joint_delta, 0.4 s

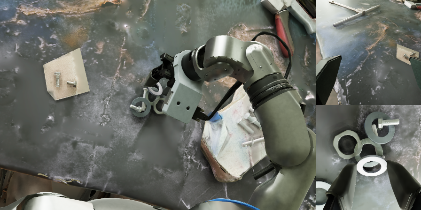R joints -123 -27 127 35 39 -58 61, 258 2 21, -27 16 -95, 5 99 15, 36. L joints 26 54 82 -6 -40 43 -85, 162 341 136, 83 -48 -28, -49 -87 4, 82. Camera 72 245 705, 21 -34 -92, 27 -88 39

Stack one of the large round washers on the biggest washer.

R462484495502575488580464 L500500500500500500500501
